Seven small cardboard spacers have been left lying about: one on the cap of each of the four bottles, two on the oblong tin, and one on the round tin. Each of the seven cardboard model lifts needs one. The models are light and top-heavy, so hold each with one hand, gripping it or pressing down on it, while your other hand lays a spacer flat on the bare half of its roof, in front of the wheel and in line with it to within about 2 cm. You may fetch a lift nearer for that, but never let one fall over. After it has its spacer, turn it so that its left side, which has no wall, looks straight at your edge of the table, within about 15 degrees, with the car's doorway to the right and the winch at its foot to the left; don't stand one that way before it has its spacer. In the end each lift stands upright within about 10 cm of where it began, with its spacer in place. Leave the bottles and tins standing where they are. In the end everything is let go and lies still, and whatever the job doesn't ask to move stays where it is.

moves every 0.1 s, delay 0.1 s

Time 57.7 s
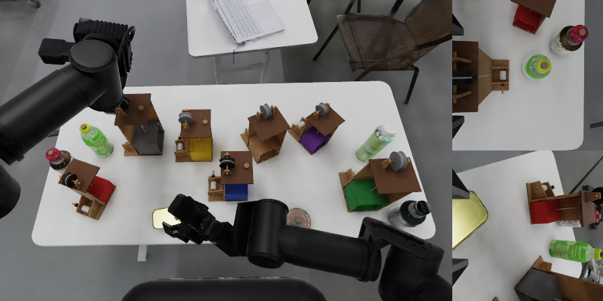C565 R460695297430558541550500587066e579644254 L424653360475597500503500600085e409591280

L488479484501517503500
L489486483501518503500
L488493482501518503500
L489497482501519503500
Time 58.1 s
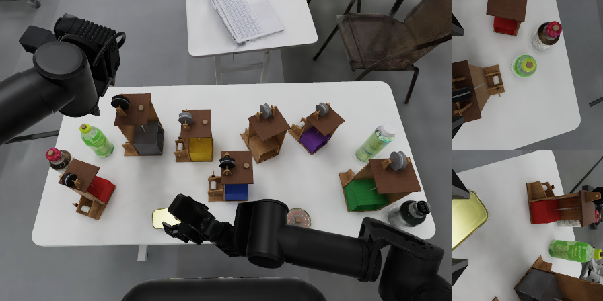C565 R460695297430558541550500587066e579644254 L419647353472596508528500596085e397585273

L488501482501519503500
L489503482502519503500
L489506481502519503500
L489508481502519503500
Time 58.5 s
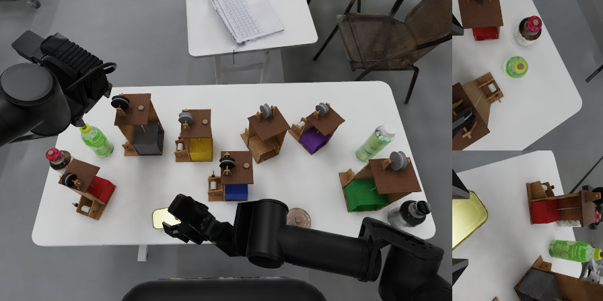C565 R460695297430558541550500587066e579644254 L415648346471594519554500584085e386584263

L488509481502518503500
L488509481502518502500
L489509481502518502500
L489510481502518502500
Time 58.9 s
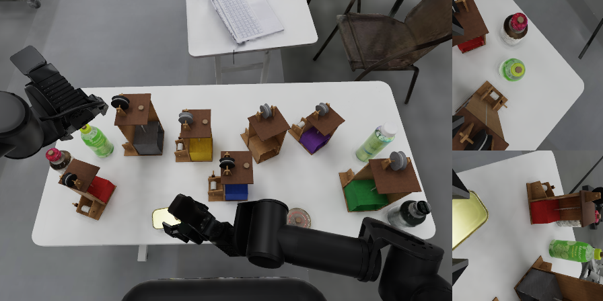C565 R460695297430558541550500587066e579644254 L410652338474592529575500567085e378585251

L489510481502518502500
L488510481502518502500
L489510481503518501500
L489510481503518501500
